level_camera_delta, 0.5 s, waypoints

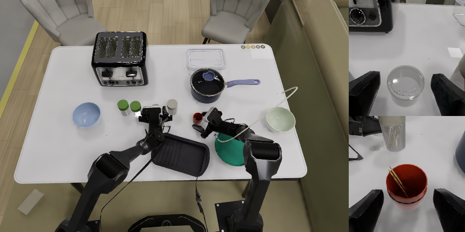R 128 952 460, -69 53 49, 58 1 81, 63. L -85 945 518, -3 43 90, 100 0 4, 63. Camera 975, 1 89 45, 100 -1 0

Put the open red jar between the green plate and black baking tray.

R514472489499499500501 L498474480500499502501
